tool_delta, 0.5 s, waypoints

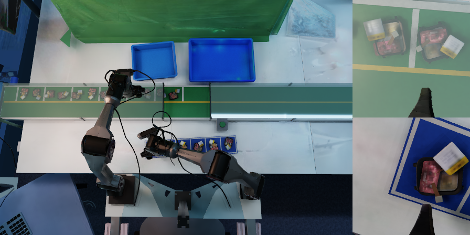R -111 1178 136, -3 100 0, 92 3 39, 58. L -227 1111 384, 2 99 11, 100 -2 5, 56. Camera 1231, -2 97 24, 100 2 0

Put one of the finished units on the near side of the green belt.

R500487496499502498501 L500500500500500500499
